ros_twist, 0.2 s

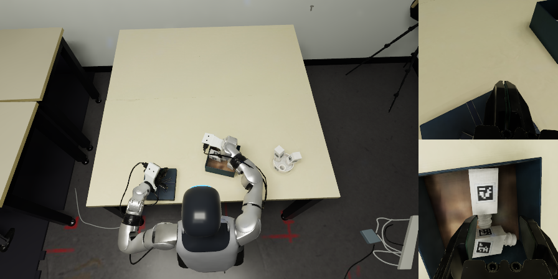R 391 -78 79, 26 16 -95, 91 -37 19, 45. L 298 176 104, 74 -51 -43, -56 -83 1, 0. Camera -108 -12 1171, 46 -1 -89, -4 -100 -1

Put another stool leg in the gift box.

right_twist: {linear: {x: -0.005, y: -0.019, z: 0.050}, angular: {x: 0.66, y: -0.26, z: 0.09}}
right_gripper: {position: 0.046}
left_twist: {linear: {x: 0.000, y: 0.000, z: 0.000}, angular: {x: 0.00, y: 0.00, z: 0.00}}
left_gripper: {position: 0.000}
